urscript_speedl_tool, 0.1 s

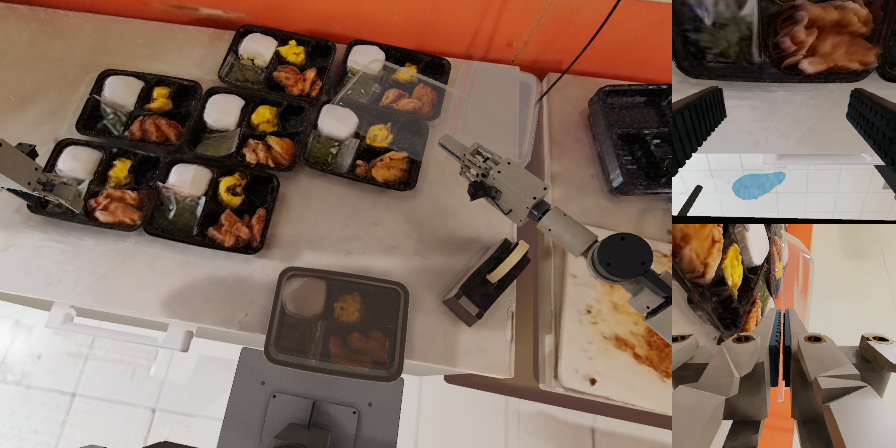R 193 638 391, -64 17 75, -14 -98 11, 2. L -471 635 279, 1 100 1, 98 -1 -18, 76. Camera 764, -1 94 35, 100 1 0

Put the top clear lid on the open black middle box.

speedl(in_tool([0.022, 0.000, 0.003, -0.01, 0.32, -0.03]), a=5) # right
rq_move(255) # right
speedl(in_tool([0.000, 0.000, 0.000, 0.00, 0.00, 0.00]), a=5) # left
rq_move(0) # left
